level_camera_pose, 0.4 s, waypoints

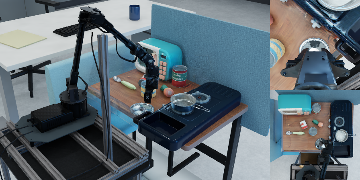R 53 635 1099, 0 100 0, -13 0 -99, 30. Camera 693, 0 48 88, 100 0 0
R513659525500600500487500401030

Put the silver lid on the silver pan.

R507666526500600500488500401030
